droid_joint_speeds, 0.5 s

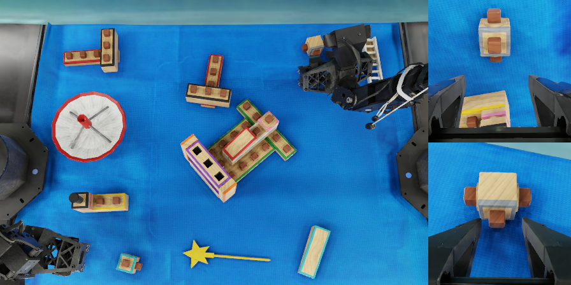R joints -29 15 56 -118 42 158, 275 -225 19, 79 19 -58, 24 -97 1, 34. L joints -43 -14 47 0 57 56, -160 289 84, 0 0 -100, 15 99 0, 54. Camera -174 -5 791, 30 2 -95, 2 -100 -2

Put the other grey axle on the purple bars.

[0.00, 0.00, -0.01, 0.02, -0.01, 0.00, 1.00, 0.00, 0.00, 0.00, 0.00, 0.00, 0.00, 0.22]
